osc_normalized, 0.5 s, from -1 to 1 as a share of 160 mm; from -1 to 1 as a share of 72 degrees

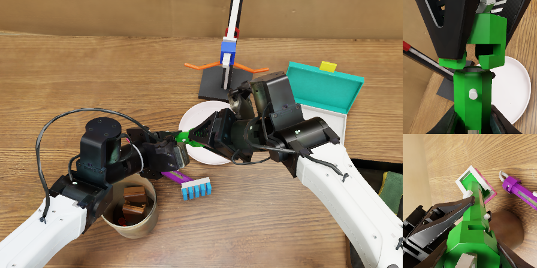R 317 -6 223, 22 78 -59, -7 -59 -81, 36. L 334 39 187, 57 -73 -38, -75 -26 -61, 24. Camera -2 -2 867, 46 -1 -89, 1 -100 1

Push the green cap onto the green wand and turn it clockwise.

[0.010, 0.032, -0.022, 0.000, 0.000, 0.000, 1.00, 0.000, 0.000, 0.000, -0.002, 0.001, -0.001, 1.00]
